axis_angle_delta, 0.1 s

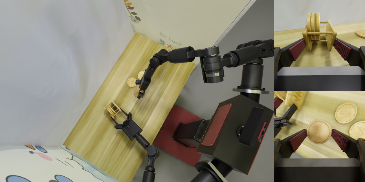R 470 -16 91, 6 33 -94, 31 -90 -29, 75. L 541 181 39, 88 -27 -38, -29 -96 0, 75. Camera 340 247 1478, 11 -19 -98, -87 -49 0

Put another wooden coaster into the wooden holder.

right position: 2.8 4.3 2.6; rotation: 0.36 0.30 -0.88 24.1; gripper: 6.9
left rotation: -0.46 0.10 0.88 0.1; gripper: 6.9
